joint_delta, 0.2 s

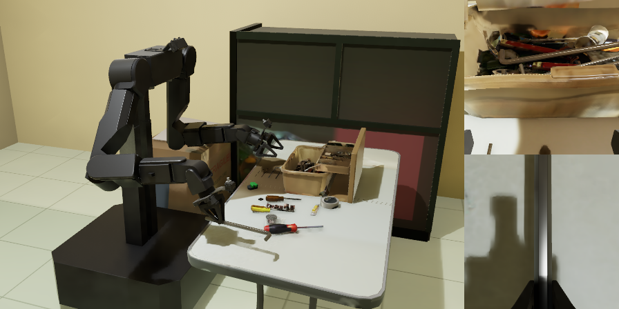R joints -6 41 7 -96 -39 -16 67, 423 -413 83, 49 -7 -87, -13 -99 0, 13. L joints -5 -5 1 105 5 0 -32, 437 230 98, 92 -1 -38, -1 -100 0, 99. Camera 936 -1734 818, -32 88 -34, 94 34 0

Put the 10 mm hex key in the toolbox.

R485500534469511531506487 L498499501498501499504499
